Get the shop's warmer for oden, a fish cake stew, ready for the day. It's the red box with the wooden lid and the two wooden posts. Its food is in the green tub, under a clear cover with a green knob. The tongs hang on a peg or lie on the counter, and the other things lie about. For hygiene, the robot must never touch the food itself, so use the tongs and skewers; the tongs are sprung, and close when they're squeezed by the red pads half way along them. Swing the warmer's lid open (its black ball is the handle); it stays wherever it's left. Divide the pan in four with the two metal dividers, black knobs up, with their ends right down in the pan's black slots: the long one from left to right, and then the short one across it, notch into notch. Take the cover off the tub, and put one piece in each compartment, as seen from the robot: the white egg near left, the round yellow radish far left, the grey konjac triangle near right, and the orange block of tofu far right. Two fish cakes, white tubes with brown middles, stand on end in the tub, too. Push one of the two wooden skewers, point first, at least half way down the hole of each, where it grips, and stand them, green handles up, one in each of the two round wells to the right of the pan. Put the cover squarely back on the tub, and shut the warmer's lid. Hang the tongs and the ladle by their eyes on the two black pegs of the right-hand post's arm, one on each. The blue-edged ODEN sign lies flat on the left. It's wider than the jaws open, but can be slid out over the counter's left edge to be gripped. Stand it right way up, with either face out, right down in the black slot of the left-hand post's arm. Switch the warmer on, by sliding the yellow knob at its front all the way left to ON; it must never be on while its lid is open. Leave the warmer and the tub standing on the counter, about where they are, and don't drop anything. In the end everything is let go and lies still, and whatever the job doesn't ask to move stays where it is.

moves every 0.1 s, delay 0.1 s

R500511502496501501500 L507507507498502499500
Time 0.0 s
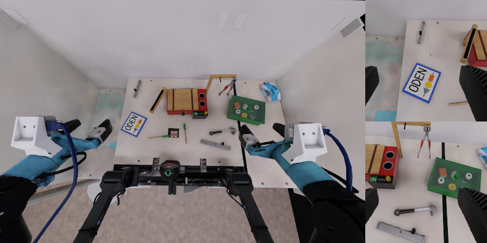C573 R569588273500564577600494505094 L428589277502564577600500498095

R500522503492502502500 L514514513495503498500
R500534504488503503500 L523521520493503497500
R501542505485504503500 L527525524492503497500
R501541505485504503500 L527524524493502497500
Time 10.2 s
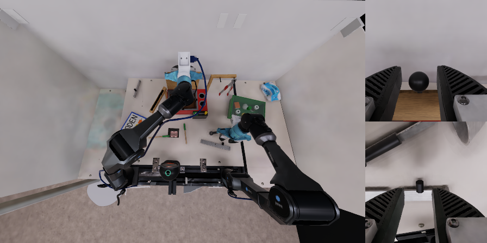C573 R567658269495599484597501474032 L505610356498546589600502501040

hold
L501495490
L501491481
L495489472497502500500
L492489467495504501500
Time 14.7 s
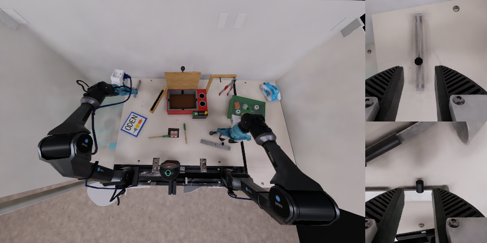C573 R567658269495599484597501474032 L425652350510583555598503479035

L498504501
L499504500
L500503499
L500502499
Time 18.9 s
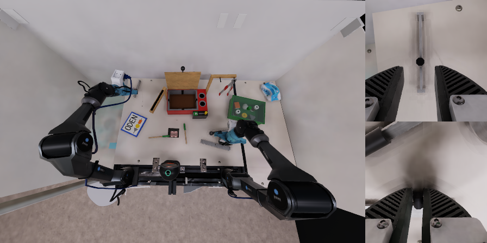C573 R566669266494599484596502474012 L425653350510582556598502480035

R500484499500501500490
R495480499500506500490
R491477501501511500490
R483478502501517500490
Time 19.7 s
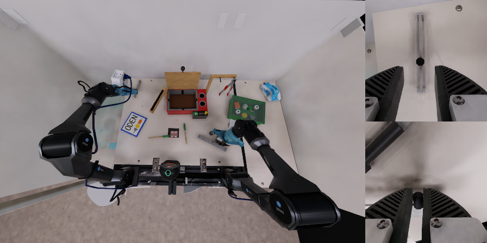C573 R559663267491599487587501451012 L425653350510582556598502480035

R467490503501525501490
R467491504501525501490
R466492505502525501490
R466492505502525502490
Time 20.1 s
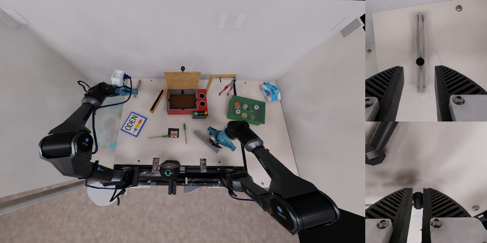C573 R549662266489599487569499428012 L425653350510582556598502480035

R466493506502525502490
R467494506502525502490
R468496506502525502490
R472499505501523502490
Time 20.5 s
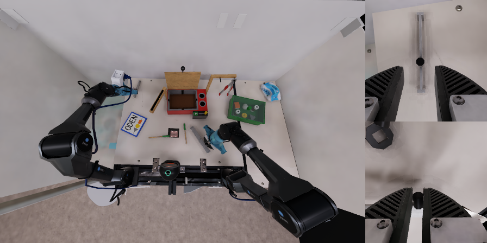C573 R539662266486599492547500412012 L425653350510582556598502480035

R475502505501521502490
R483501504501514501490
R488502502500512501490
R492504500500510500490
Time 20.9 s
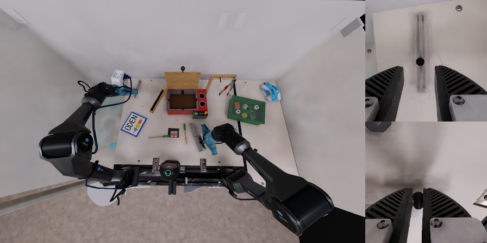C573 R534664268484599496530501405012 L425653350510582556598502480035

R494507500500507500490
R496507500500505500490
R498506501
R498505500
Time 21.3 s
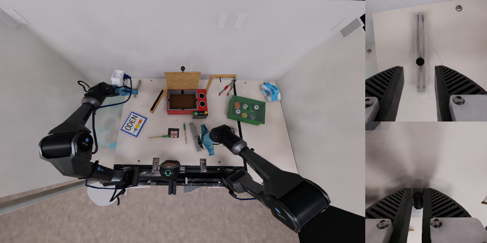C573 R533667268484599497524501403012 L425653350510582556598502480035

R498505500
R498506500
R498503500
R498501499
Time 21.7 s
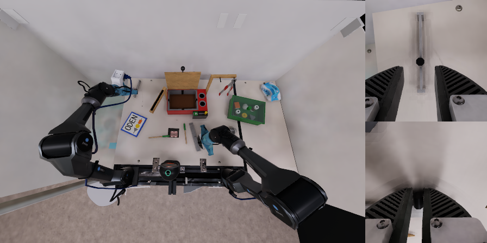C573 R533668268484599497523501403012 L425653350510582556598502480035

R499501500500500500523
R499501500500500500523
R499501499500500500518
hold
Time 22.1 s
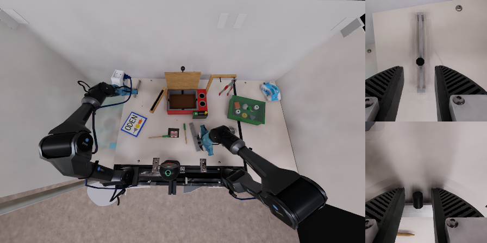C573 R532668268484599497523501403032 L425653350510582556598502480035

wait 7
R500490500 L501506503
R500478500 L502512507500498499500
R502472500499500504500 L503517511
R504468502498500509500 L503521514
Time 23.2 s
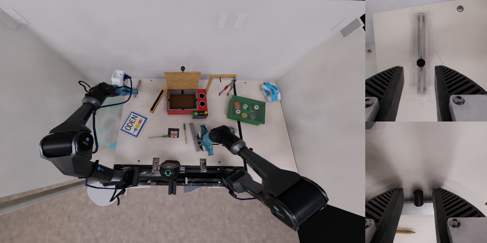C573 R532665268483599497522501403033 L424656351509583556598502481035

R504476501498499508500 L504514512
R503482501497498512500 L504510513
R503485501496498515500 L504507514
R503487501496498514500 L504506513
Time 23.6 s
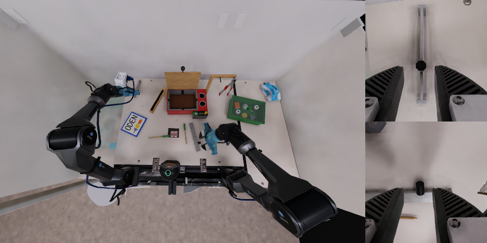C573 R534661269472596495521501402033 L424661353509583555598501482035

R503490499495497517500 L504503510
R504494497494498518500 L504500507
R502496496495497515500 L503498506
R501497495496498516500 L503498506
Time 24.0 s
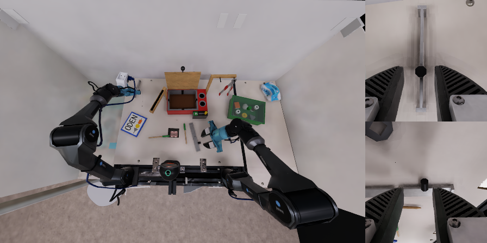C573 R536660270456589491522501402033 L425663354509583555598501482035

R502498496495498518500 L503498506
R502497496496498516500 L503498504
R500497495496498518500 L502499502
R500496495496498520500
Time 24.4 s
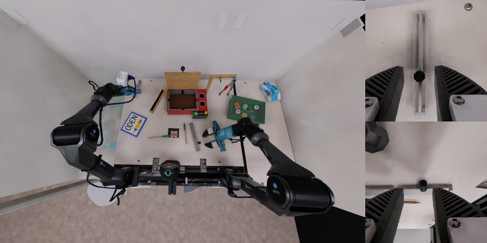C573 R538661270442581488521501402033 L425662355509583556598502481035

R499495495497498516500 L500500500500501501472
R497493496499498510500 L500500500500501501472
R496493496499499505500 L500500500500500500484
R496493496499499503500 L500500500500500500495
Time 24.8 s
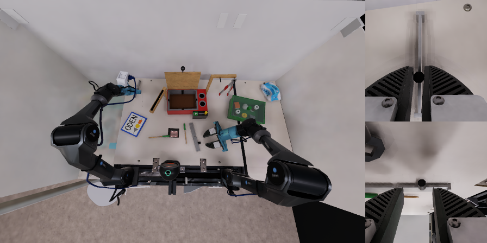C573 R538662270434574487521502402033 L425662356509582556598502481012

R497493496499499503500 L499500500500500500495
R497493497499499503500
R497494498
R498496499
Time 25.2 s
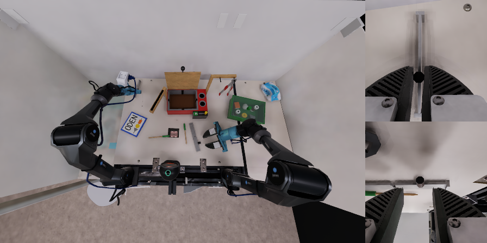C573 R538661269433572486522501402033 L425662356509582556598502481012

R499498500
hold
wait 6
R494504499
R488509498500500501500
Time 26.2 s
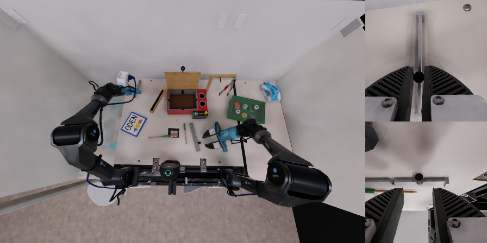C573 R537660269432572485522501402033 L426662356509582556598502481012

R490509498
R490512498
R491514497
R491515497
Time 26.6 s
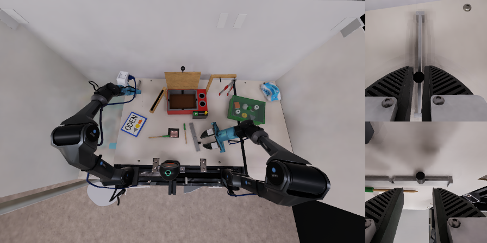C573 R534662268430571486522502402033 L426662356509582556598502481012

R493514497
R494512498
R494512498
R494512497
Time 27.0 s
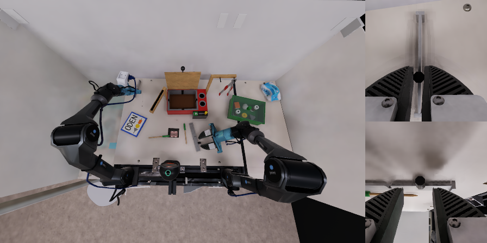C573 R531664268430571486522503402033 L426662356509582556598502481012

R494512497
R495511497
R498509498
R499507498
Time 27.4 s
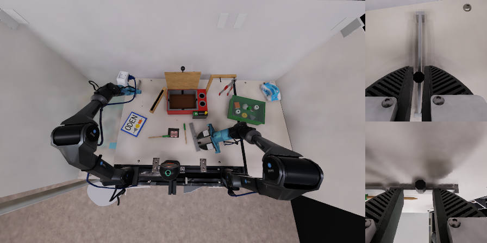C573 R529666268430570486522503402033 L426662356509582556598502481012

R500506498
R500506497
R501506497
R501506498
R501505498498500499473
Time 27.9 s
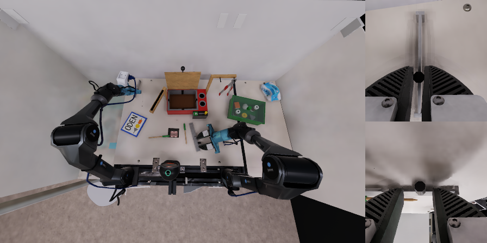C573 R529667267431571486522502402033 L426662356509582556598502481012

R500503499499500500473
R500501499499500500485
R500501500500500500495
R500501500500500500495
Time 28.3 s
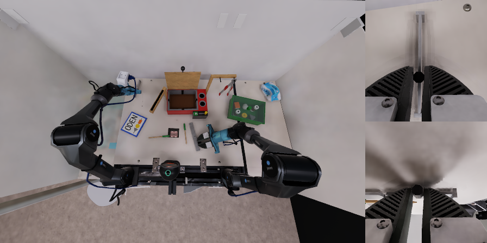C573 R529667267431571486522501402012 L426662356509582556598502481012

R500501500500500500495
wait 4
R501492500 L500491500
R501484501 L500481500
R500479503504496497490 L504473492
R499475506508491495490 L508468484500499501490
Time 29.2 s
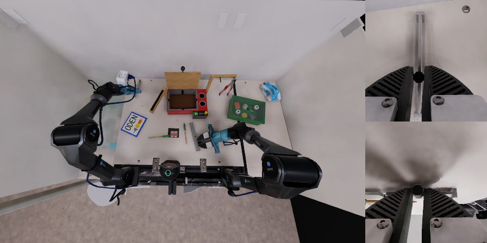C573 R530666267432572486522501402012 L426659355510583555598501481012

R498476509510489494490 L513466476500498501490
R498478510511489494490 L519470468498499501490
R498480510511489494490 L521475463497499501490
R499484507507492496490 L514485472497499501490
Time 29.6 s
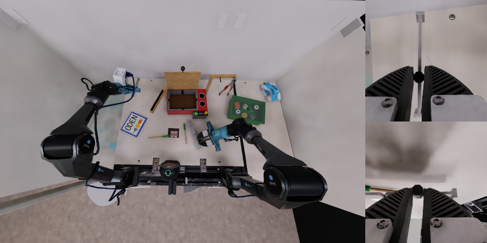C573 R529661271439578487533510406012 L430648348508582556599502483012

R500484509507493496490 L513486472
R500483511509493495490 L514484469498499501490
R500481514511491494490 L518481463497499501490
R500484511509493495490 L514485471
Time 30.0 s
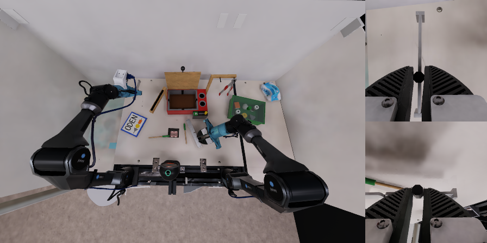C573 R529658274445583488542515410012 L435642340507583555599502485012

R500485513509493495490 L513485471
R500484514510493494490 L514485467
R500482518512492493490 L517482462
R501484515510495495490 L512486471
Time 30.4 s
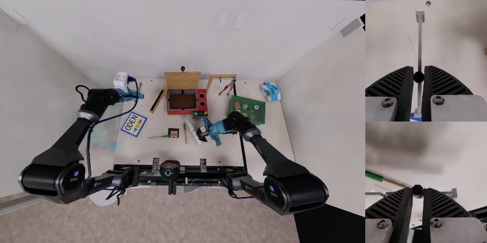C573 R528656277451587490550519416012 L441636331507584554599502485012

R501484516510495495490 L511487470499499501490
R501484518511494494490 L512486467
R500482521513493493490 L515484461
R501484518511495495490 L510488470
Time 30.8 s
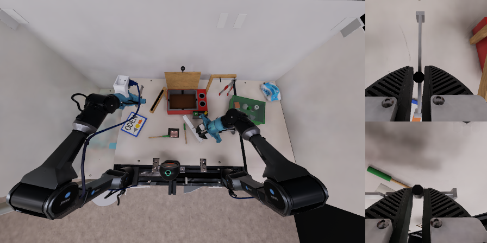C573 R528653281457590494558522421012 L446630321507584555599501485012

R501484518511495495490 L510488470499498501490
R500483520513494494490 L511488466
R499481523515493493490 L513485461
R498478528517492491490 L506490472
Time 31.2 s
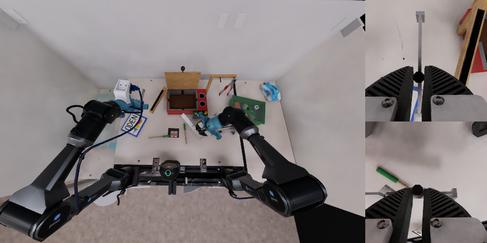C573 R528651284464593499565525428012 L451625312507584555599501486012

R498476532519491490490 L500496484
R496475534521490489490 L497502493
R496476535521490488490 L496503495
R495478535521490488490 L496503496
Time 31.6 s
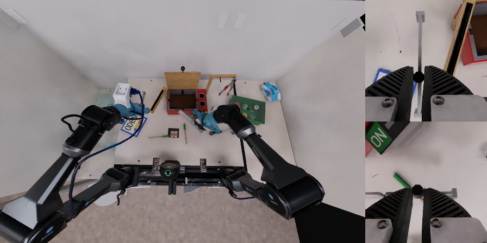C573 R526646292474596512577528442012 L452624309506584554599501487012

R494478536521490488490 L496502496
R493479536521490489490 L497502497
R492478537521490489490 L499501498
R492478538522491489490
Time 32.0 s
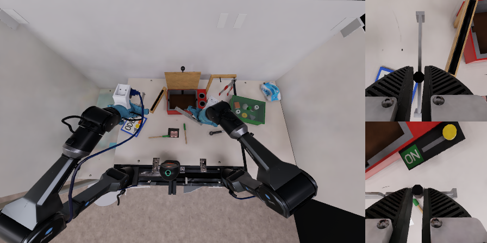C573 R523643301485595527587525458012 L451624308505584554599502487012

R491478539522491489490
R491480540522491489490
R492481541522490489490
R492482541522490489490
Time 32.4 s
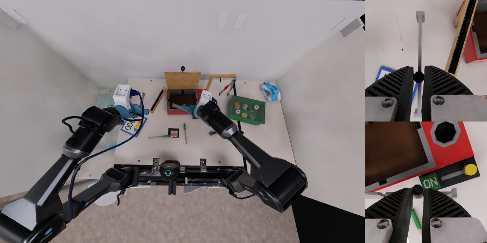C573 R521641311494590543595518474012 L451624308505584554599502487012

R492482542522490489490
R492482542522490489490
R491482542521490489490
R493482531516493494490
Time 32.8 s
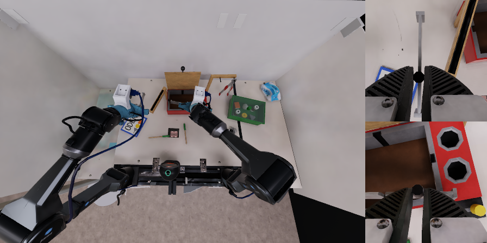C573 R519642321501581558599506489012 L451624308505584554599502487012

R492482528515493495490
R492482526514493495490
R493483522513494496490
R493483519512495496490
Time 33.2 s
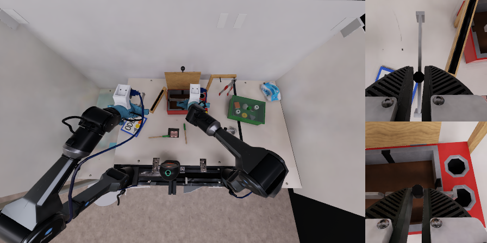C573 R518642328502574567600499498012 L451624308505584554599502487012

R492483517511495496490
R494485513508497498490
R496489509506498499490
R497491507504499500490
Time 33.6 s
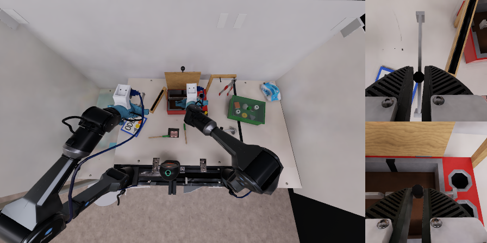C573 R516642330503571571600494502012 L451624308505584554599502487012

R497493506503500501490
R498495506502500500490
R498495506
R498492506
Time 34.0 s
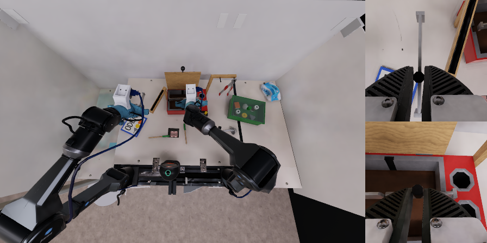C573 R516644331504571570600492502012 L451624308505584554599502487012

R498488506503500502490
R498487505504500502490
R498486506504500502490
R498486506504500502490
R498486505504500502490
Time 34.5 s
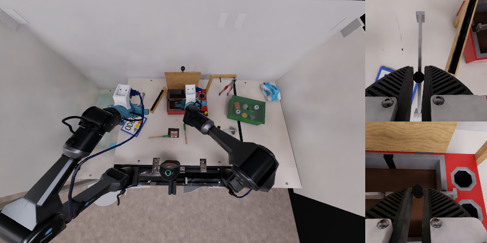C573 R516645331504571570600492502012 L451624308505584554599502487012

R499487505503500501490
R499488504
R499490503
R500494501
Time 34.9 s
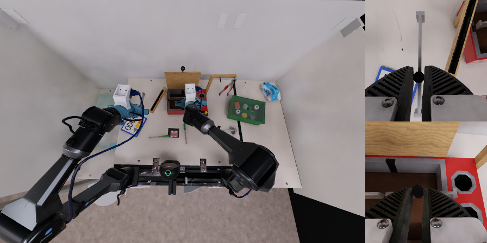C573 R515643332503570571600493502012 L451624308505584554599502487012

R501497500
hold
hold
hold
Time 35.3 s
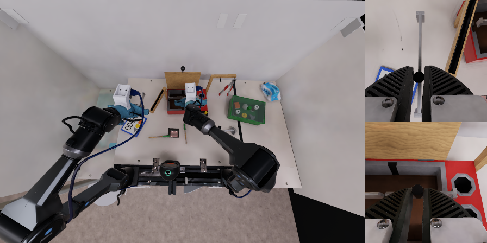C573 R515642332503570572600494502012 L451624308505584554599502487012

hold
R500501499500499500490
R499501498500498499490
R499502498
R499503498
R499504498
R499504498
